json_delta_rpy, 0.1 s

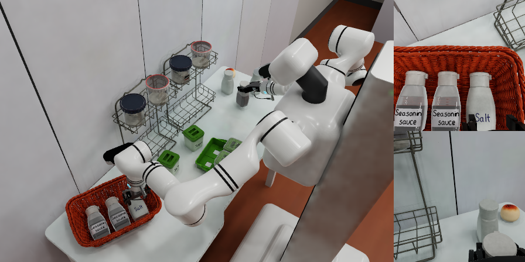R 368 -348 122, 80 -28 -53, -33 -94 -1, 41. L 369 370 120, 24 -10 -97, -41 -91 0, 51. Camera -144 757 1102, 39 -56 -73, -82 -58 1

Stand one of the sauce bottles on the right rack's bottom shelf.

{"right": {"position": {"x": 7.8, "y": 19.0, "z": 13.5}, "rotation": {"roll": 0.3, "pitch": -0.4, "yaw": 2.6}, "grip": 0.00}, "left": {"grip": 0.83}}
